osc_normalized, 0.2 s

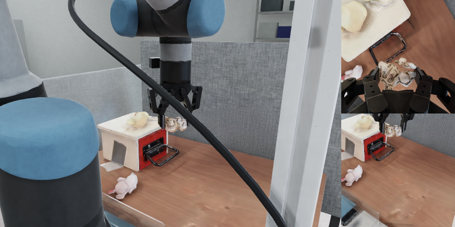R 375 56 137, 0 0 -100, 79 -61 0, 57. Camera -158 -280 354, 80 52 -30, 55 -84 0

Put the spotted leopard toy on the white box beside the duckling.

[-0.046, 0.379, 0.142, 0.001, -0.002, 0.343, -0.34]
